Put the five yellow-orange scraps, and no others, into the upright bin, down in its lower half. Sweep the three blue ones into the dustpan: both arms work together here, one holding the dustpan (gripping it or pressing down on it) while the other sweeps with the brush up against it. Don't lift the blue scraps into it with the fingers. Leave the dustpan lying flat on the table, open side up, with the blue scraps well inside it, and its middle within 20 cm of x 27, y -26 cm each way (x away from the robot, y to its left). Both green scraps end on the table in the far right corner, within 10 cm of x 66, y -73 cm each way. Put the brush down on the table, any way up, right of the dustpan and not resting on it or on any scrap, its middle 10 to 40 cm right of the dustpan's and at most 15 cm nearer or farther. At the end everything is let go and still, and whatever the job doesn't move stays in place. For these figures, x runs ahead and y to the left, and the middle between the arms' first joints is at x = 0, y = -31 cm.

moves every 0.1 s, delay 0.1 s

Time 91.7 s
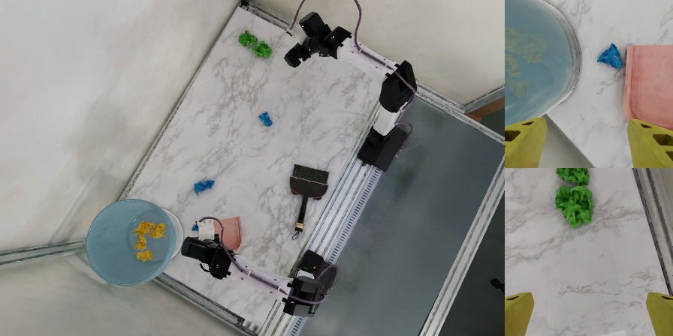C583 R542802407465587533569500573088 L453808229459590515591540511059

L499529508494507497500
L500519506497505498500
L500517506498504498500
L502518506498504497500
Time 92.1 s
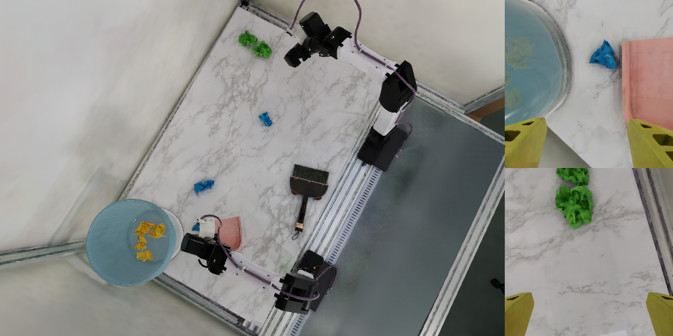C583 R542802407465587533569500573088 L453813229460591513592540505059

L503518506498503496500
L503517505498503496500
L503513503498502497500
L502506501
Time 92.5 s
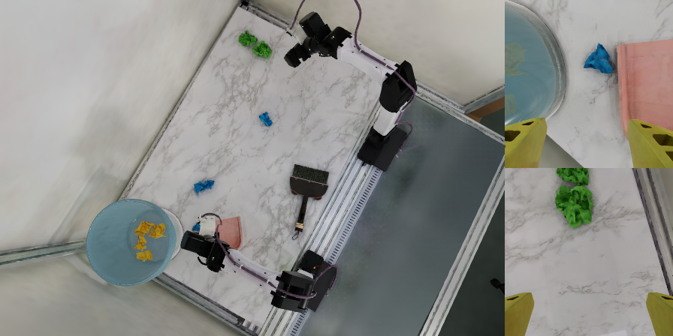C583 R542802407465587533569500573088 L453817230462592513593538502059

hold
hold
hold
hold
L494503499499500501460
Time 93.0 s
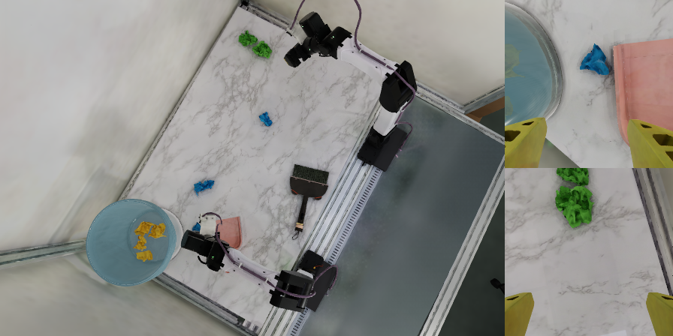C583 R542802407465587533569500573088 L453817231463592513593537501059

L488505499497500503460
L484508498496500504470
L482507498496500504489
L481505499497500505495
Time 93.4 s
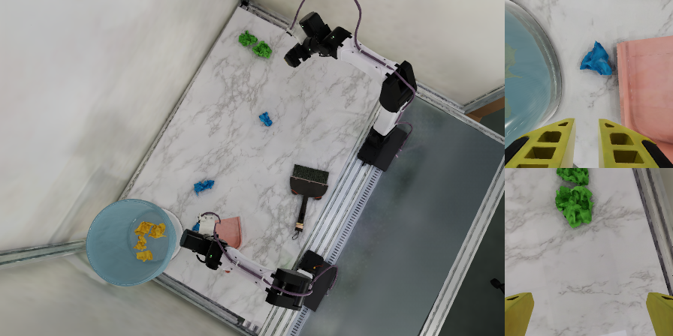C583 R542802407465587533569500573088 L451821230463592510593538499011

L479503499497500506500
L478502500498500507500
L478503501499499507500
L481508502500499506500
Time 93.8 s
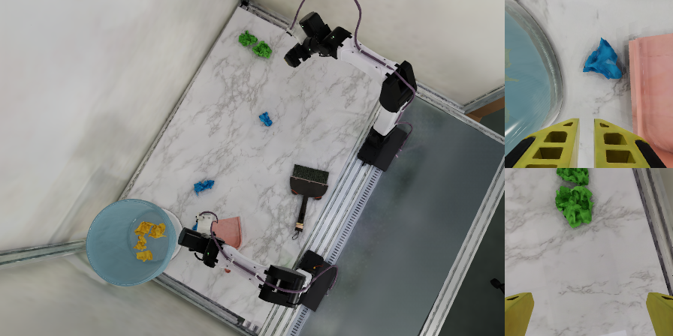C583 R542802407465587533569500573088 L448825230461592507592540497007

L484513502500499504500
L490516501
L494519499
L499517498500500500500
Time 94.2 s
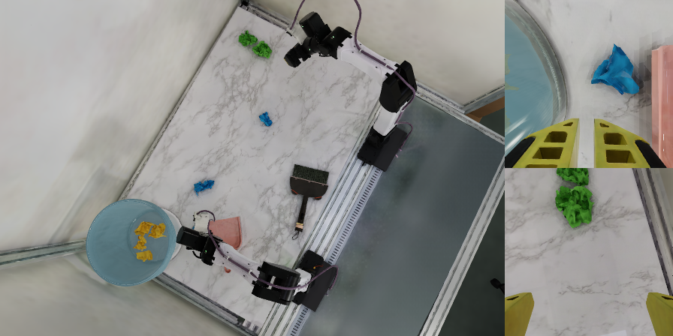C583 R542802407465587533569500573088 L445830230458591507591542498007

L500514498
L498507498
L498503498
L500503505499498498500
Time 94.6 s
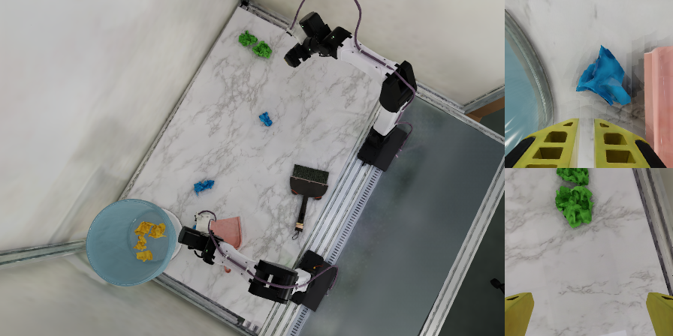C583 R542802407465587533569500573088 L445834230458591507591542497007

L504504513499497495500
L506504521499498492500
L506500525499498491500
L507498524498501489500
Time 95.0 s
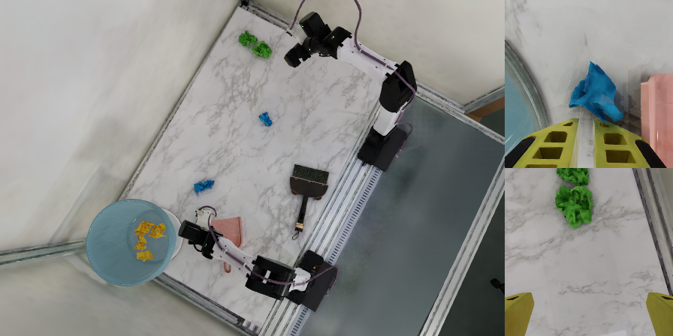C583 R542802407465587533569500573088 L446836235461592506592539495007

L509499522496503487500
L511500519493511485500
L514501517491519484500
L517501515491525483500
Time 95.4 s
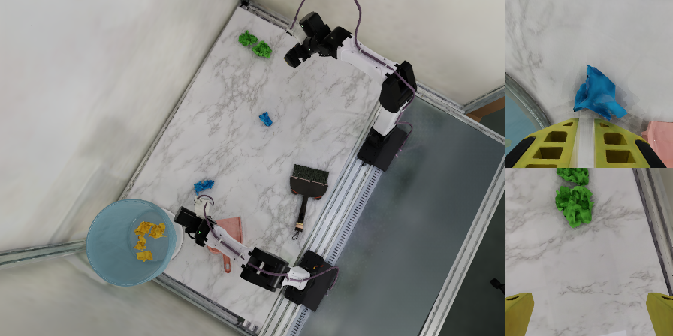C583 R542802407465587533569500573088 L444835244468594505594533487007

L521502515491528482500
L524502516492530480500
L527502516493531479500
L529502515495531478500
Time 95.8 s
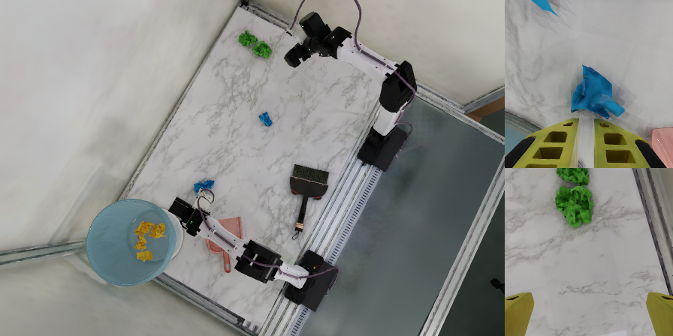C583 R542802407465587533569500573088 L445835251479598504590521461007

L531501512495530477500
L530500512496526479500
L529500512497523480500
L531500514498517483500
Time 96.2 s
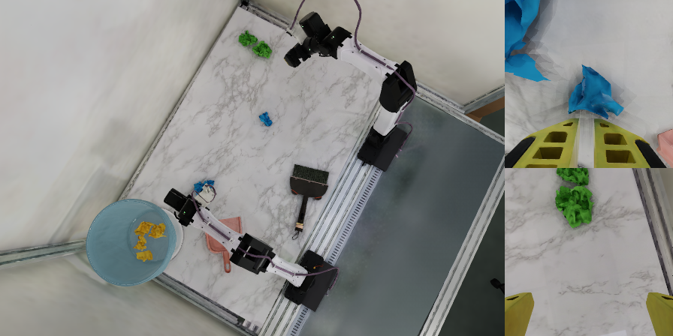C583 R542802407465587533569500573088 L447835257492600503577509437007

L531500516499511486500
L535499515499506489500
L535499516499504491500
L529498509500502491500
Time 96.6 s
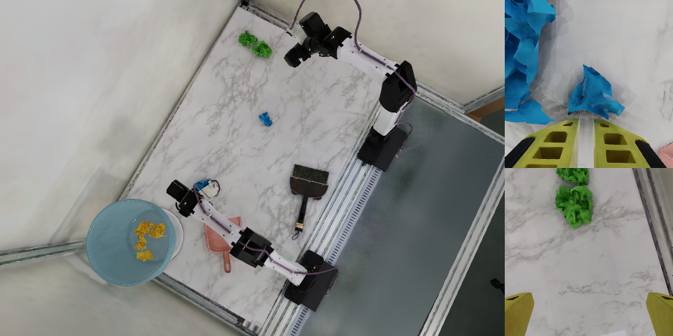C583 R542802407465587533569500573088 L451836264498600503569504428007

L523498501499500492500
L516497495499498492500
L514496493499497492500
L513496493499497493500
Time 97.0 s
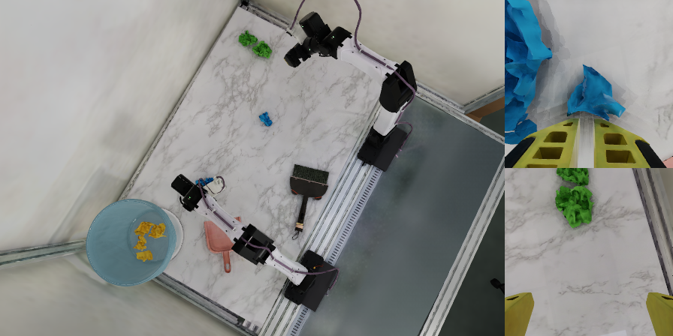C583 R542802407465587533569500573088 L455836267499600503566503425007

L513496493499497493500
L512496493499497493500
L510496494500498495500
L507496497500499497500
